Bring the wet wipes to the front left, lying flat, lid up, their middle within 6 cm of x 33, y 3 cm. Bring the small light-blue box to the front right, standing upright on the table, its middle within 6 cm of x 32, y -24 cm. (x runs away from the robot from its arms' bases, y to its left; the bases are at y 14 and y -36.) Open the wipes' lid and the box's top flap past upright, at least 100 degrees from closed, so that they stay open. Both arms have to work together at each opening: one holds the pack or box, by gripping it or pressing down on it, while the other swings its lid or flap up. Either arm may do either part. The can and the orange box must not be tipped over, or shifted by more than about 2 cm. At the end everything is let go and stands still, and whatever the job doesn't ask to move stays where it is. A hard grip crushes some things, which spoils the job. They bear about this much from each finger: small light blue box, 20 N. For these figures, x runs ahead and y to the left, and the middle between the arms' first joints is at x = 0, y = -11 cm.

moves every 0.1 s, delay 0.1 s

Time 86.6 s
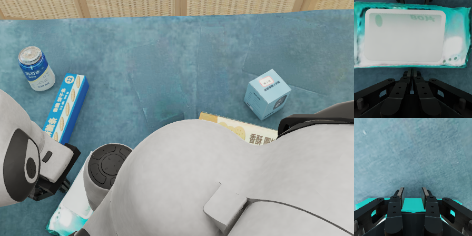C562 R466710300487599506458500409030e520558254 L436710314514599493457500410001e422555254

R496499503 L502500499
R496499503 L502500499
R496499503 L502500499
R497499502 L503500498
R497499502 L503500498
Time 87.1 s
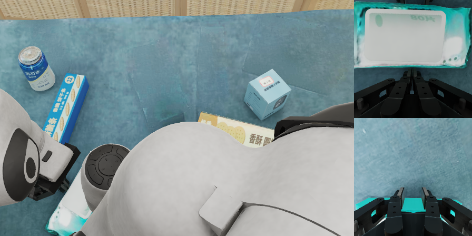C562 R466710301487599506458500409030e520558253 L436709314514599493457500410001e422554252

R497499502 L503500498
R501496500 L499495500
R504492498 L495490502
R506488500 L494477499502498493499
R508487502 L495468494505495486499
R508489505499501499500 L500475479507495481499
R507490506 L507486470507495481499
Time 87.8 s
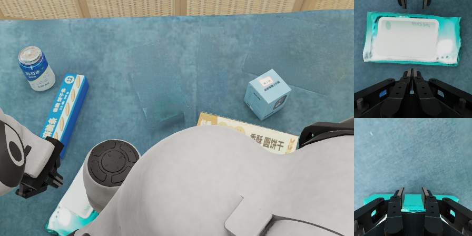C562 R467705302486599507457500409030e523555251 L434699312530595499463511408001e424550243

R504490506499501499500 L512496467507495480499
R503490506 L509496469507495481499
R498494506499501499500 L508497470507495481499
R494497505 L508499469507494482499
R493501503499501499500 L504506479505496488499
